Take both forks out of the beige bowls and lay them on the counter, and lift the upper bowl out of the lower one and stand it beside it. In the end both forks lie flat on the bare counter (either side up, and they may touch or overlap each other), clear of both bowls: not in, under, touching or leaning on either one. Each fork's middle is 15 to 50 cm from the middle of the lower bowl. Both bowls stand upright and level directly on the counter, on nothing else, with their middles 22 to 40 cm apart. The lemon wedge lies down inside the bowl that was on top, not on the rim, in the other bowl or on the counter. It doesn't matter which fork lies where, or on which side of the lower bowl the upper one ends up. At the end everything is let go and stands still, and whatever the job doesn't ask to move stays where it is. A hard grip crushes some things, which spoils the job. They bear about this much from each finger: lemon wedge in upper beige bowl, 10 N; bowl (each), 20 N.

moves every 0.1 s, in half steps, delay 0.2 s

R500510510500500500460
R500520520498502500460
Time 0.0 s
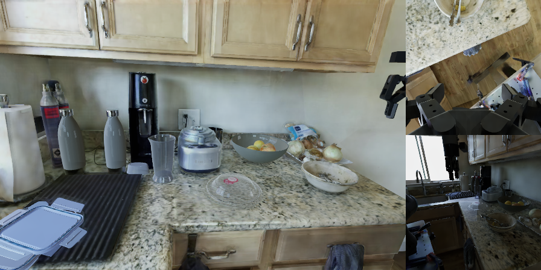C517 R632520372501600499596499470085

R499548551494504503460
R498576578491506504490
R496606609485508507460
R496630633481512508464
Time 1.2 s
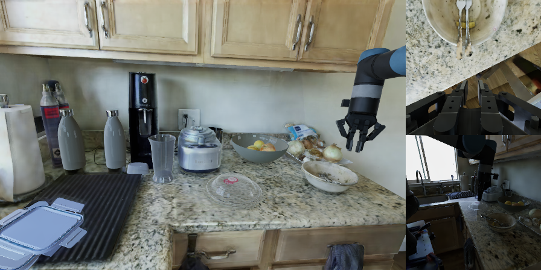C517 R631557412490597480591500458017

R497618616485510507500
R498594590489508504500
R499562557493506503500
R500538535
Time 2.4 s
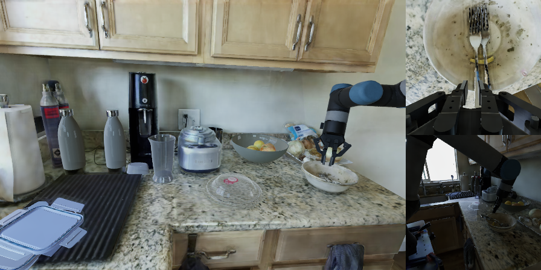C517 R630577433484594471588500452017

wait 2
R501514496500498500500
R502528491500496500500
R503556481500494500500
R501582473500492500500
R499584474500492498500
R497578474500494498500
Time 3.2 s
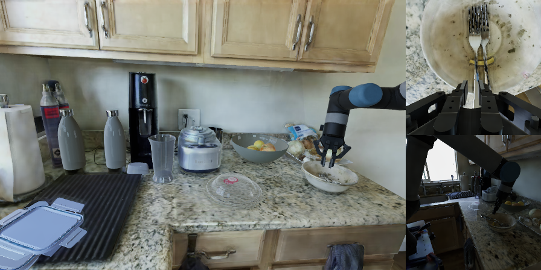C517 R630581432484594471588500453017

R496556480
R495536487
R496520491
R497512494
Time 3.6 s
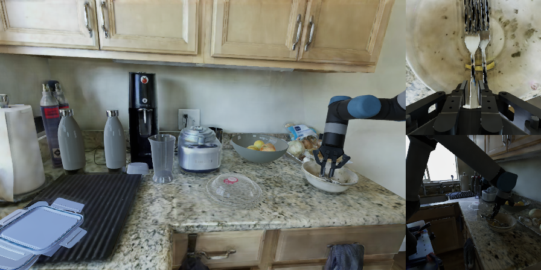C517 R630590430485595471589500455017

R497506494
R497504494
R497502496
R497502496
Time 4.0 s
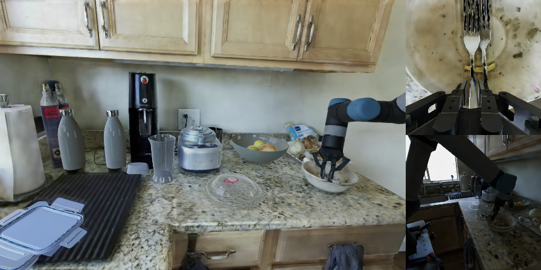C517 R630591429486595471589500455017

hold
hold
hold
hold
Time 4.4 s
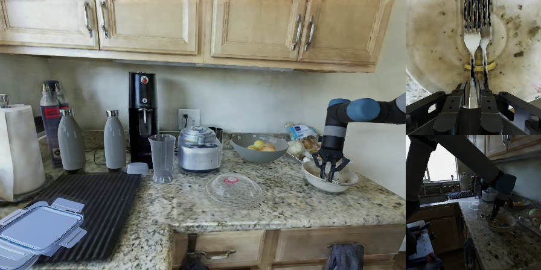C517 R630591429486595471590499455017

hold
R500500500500500500483
R500500500500500500483
R500500500500500500483
hold
R500500500500500500490
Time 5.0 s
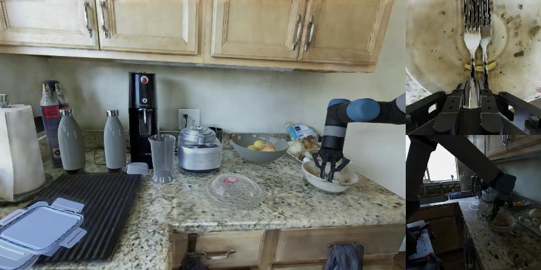C517 R630591429486595471590499455011

R500500500500500500490
R500486500500500500490
R500474500
R504436501502498500490
R509402502504494499490
R547386503510486498490
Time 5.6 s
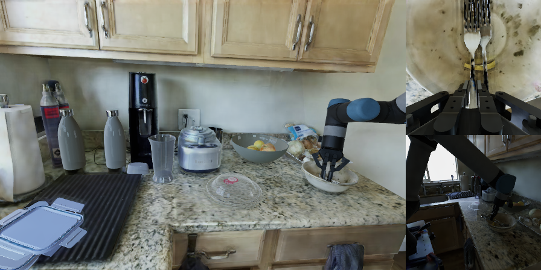C517 R630590429486594470590499456011

R586382502514480497490
R635410503520472496490
R674438504524466496490
R700464501528460495490
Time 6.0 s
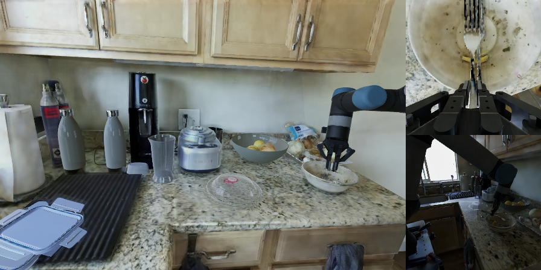C517 R636578429488596473592500461010

R714482501531456494490
R720492502531454494490
R724496501533454494490
R708526500531456494490
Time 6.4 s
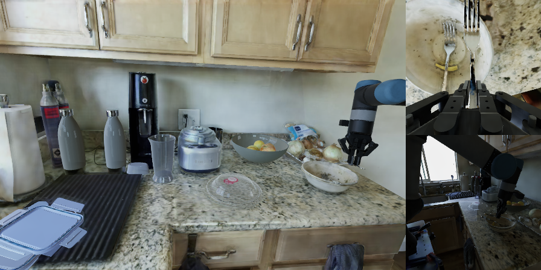C517 R659574429494598482597502478010

R689554499529458494490
R640600498526462495490
R595638498524466496490
R557644500518476497490
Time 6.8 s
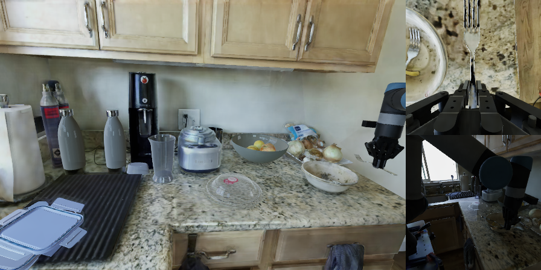C517 R683579430498600494600502496010

R530640498512484498490
R514612497506490499490
R508586499
R504556497
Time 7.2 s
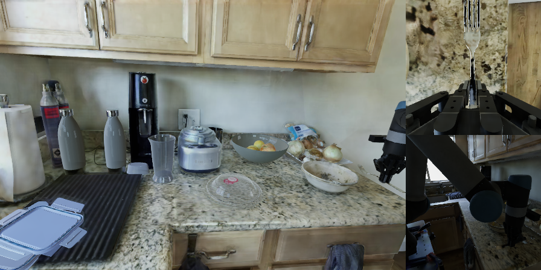C517 R690596430499600501600501507010

R502532500
R502516500
R502508500
R502504500
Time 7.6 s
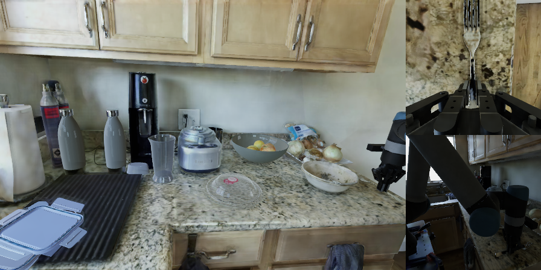C517 R690602429499600501600500508010

hold
hold
hold
R502500500502502500514
R500498500502502500511
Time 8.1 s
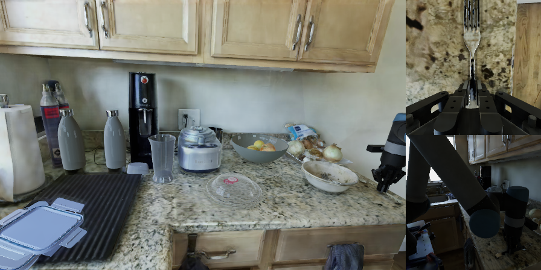C517 R690603429499600501600501508010

R500484500500500500511
R500470500500500500511
R498426500496506501500
R494386501492510500500
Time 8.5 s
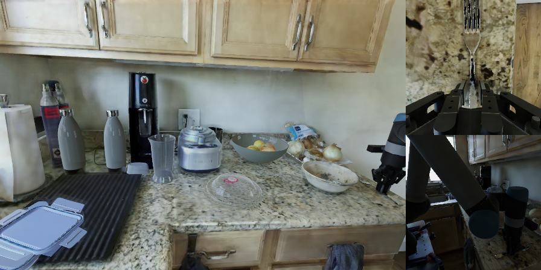C517 R690602429499600501600501507022

R460356505484522501500
R424336508478532502500
R370364512470542504500
R326398516464550505500
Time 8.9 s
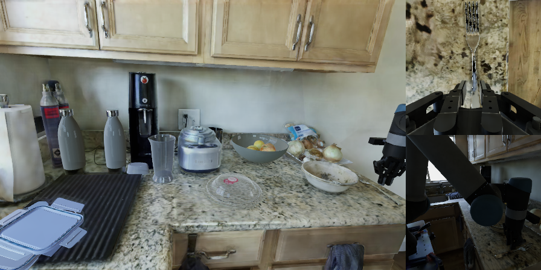C517 R688590429498600497600502501022

R296436518462552505500
R276462520460554505500
R280480519464548505500
R288492517468542504500
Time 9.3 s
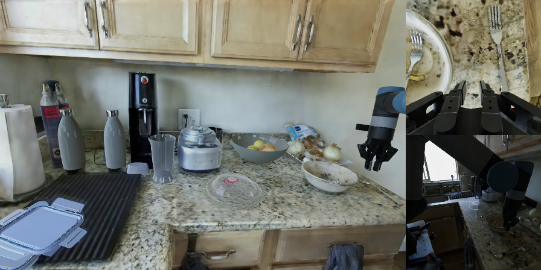C517 R668579431494598483598503480022

R328496514476532502500
R366498511482522501500
R412498506488514500500
R446498504494506499500
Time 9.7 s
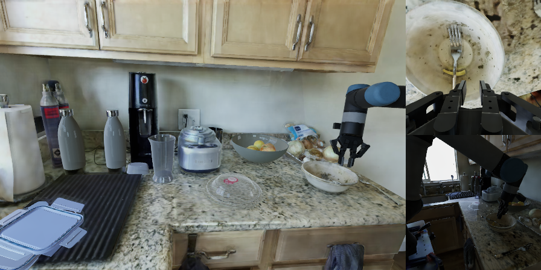C517 R646578433489596473594501465022

R470498502
R484498501
R490498502
R494498501
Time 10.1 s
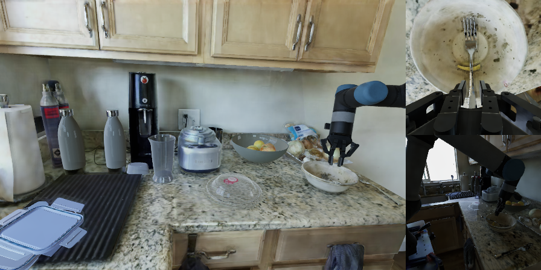C517 R638578434487595470592500461022

R496498501
hold
hold
hold
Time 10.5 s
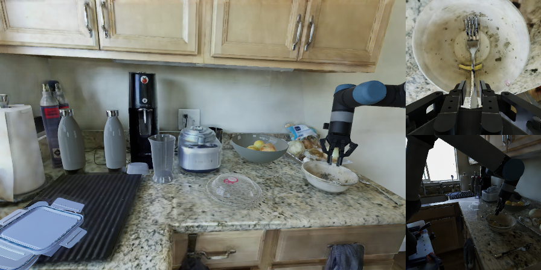C517 R638578434488595470592500461022

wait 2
R499510496
R499518494
R495544485
R492566477
R489578474498498500500
R489584472
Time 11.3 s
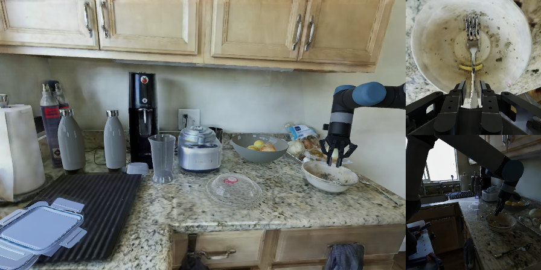C517 R637580433488595470592500461022

R489574476
R492562477
R495542485
R496526489
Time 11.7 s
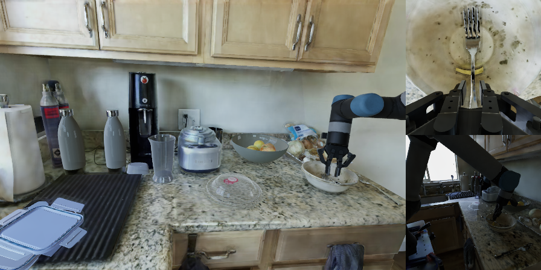C517 R636590430488595470592500462022

R497516493
R497508494
R499506496
R500504498
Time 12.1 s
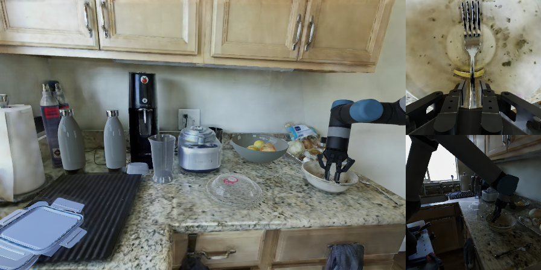C517 R636592429488595470593500462022

hold
hold
hold
hold
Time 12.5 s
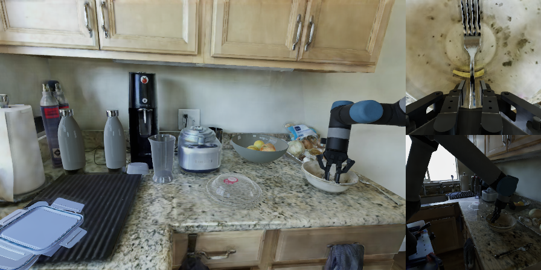C517 R635593429488594469593500462022

hold
R500498500500500500479
R500500500500500500479
R500500500500500500479
hold
R500500500500500500492
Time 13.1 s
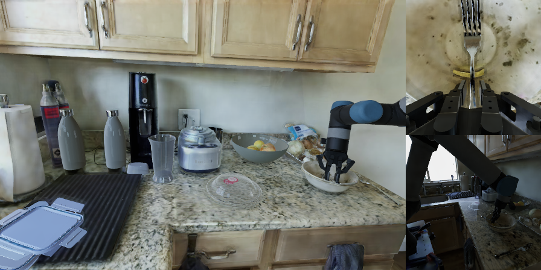C517 R635593429488594469593500462008

R500500500500500500491
R500500500500500500491
R500486500
R500474500
R504436501504498499491
R507400503506494499491
R541382502514486497491
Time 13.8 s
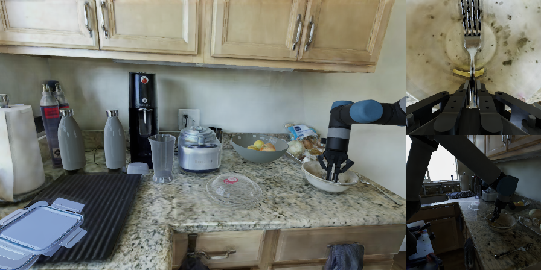C517 R635592428488594469593499462009

R576374502520480496491
R626402501528470497491
R667432499534464496491
R695462498538458495491
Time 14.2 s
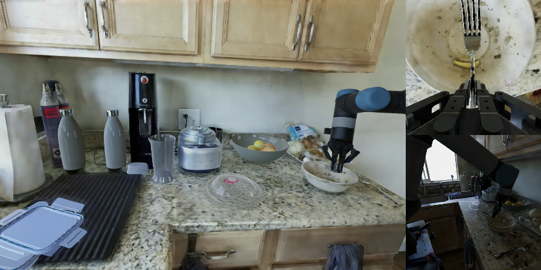C517 R641579429490596474595501468009

R711482499541454492491
R703518499541454492491
R693548496541456492491
R646596497537460493491
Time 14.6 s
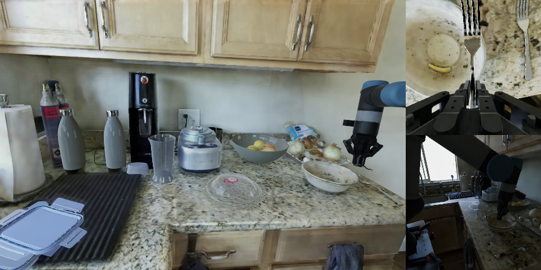C517 R664575429495599488599503486009

R601634497533464494491
R560642497526474495491
R532640498518482497491
R516612497510490498491
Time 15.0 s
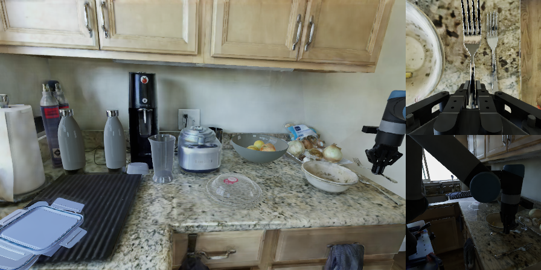C517 R680587429498600503600501502009

R507586497506494499491
R504556497
R502534498
R502518498
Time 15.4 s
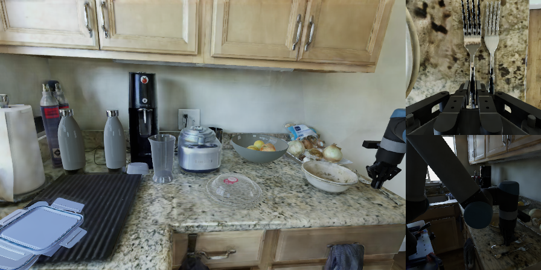C517 R682600429499600507600500507009

R502510500
R502504500
hold
hold
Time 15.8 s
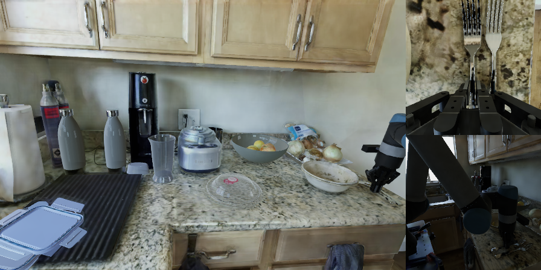C517 R682603429499600507600500507009

hold
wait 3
R500496502
R500496502
R500496502
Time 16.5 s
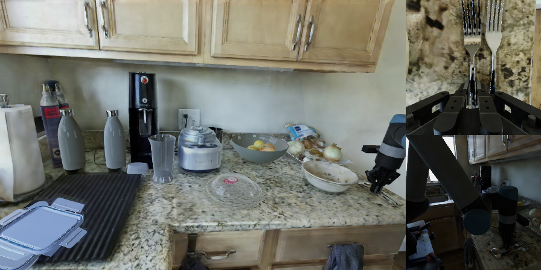C517 R682603428499600507600501507009

hold
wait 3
R500500500500500500514
R500500500500500500508
R500488500500500500508
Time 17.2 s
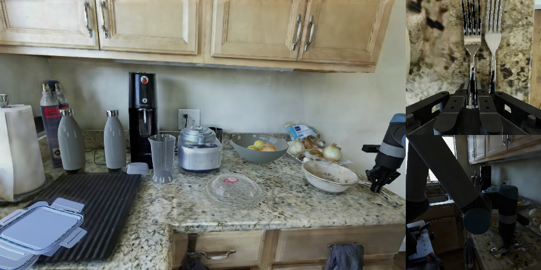C517 R682603428499600507600500507009

R500476500500500500508
R498438500497502517500
R496406501494502534500
R480382514491506561500
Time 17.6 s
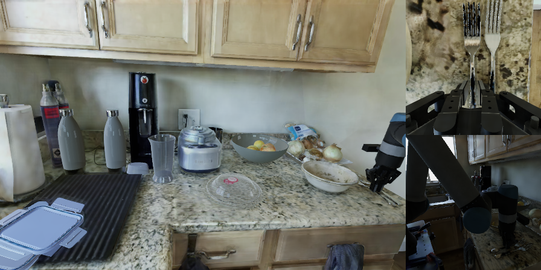C517 R682601429499600507600501507017

R464370527489506581500
R438394550489508592500
R420422570489508594500
R423452569490508577500
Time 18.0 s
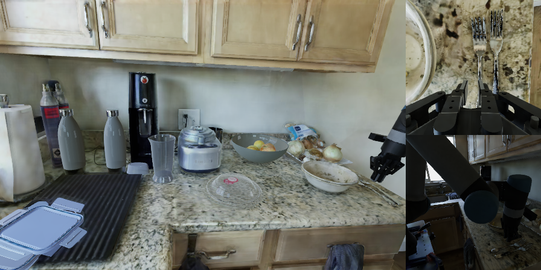C517 R680589430478598504597522505017

R434478561493506558500
R455492541495504538500
R472500526496502521500
R484504513498502511500
